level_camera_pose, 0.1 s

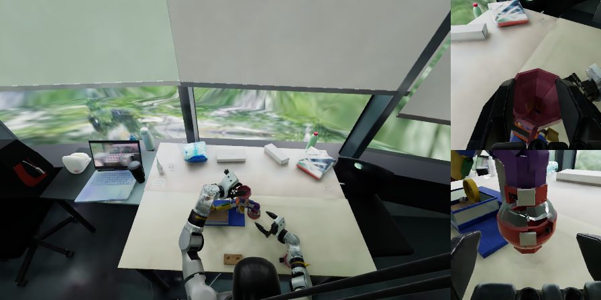R 185 950 455, -70 7 71, 71 6 70, 81. L 77 729 486, 82 40 41, 45 1 -90, 33. Camera 1016, 0 71 70, 100 0 0
R546738364430507571571506570081 L519682371582540541545501410033

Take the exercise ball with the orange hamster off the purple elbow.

R546738364430507571571506570082 L520682371582540541545501410034
